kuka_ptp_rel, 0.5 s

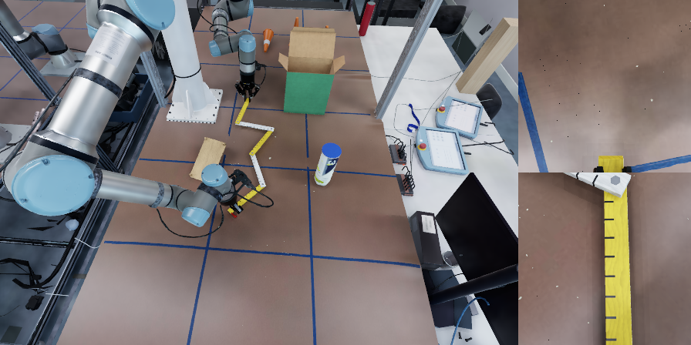R joints 38 -117 97 -20 113 19, 281 -629 18, 11 15 -98, 73 -68 -2, 22. L joints -16 -129 -98 -94 -103 -158, 278 14 44, -2 -10 -100, 98 -21 0, 21. Camera 421 -1128 995, -4 57 -82, 100 7 0

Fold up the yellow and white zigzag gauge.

R: PTP_REL {A1 -2.82, A2 6.22, A3 4.63, A4 -9.94, A5 -1.89, A6 1.03}
R: GRIP(0.0)
L: PTP_REL {A1 -0.70, A2 -4.44, A3 4.38, A4 0.75, A5 -1.32, A6 10.02}
L: GRIP(0.0)
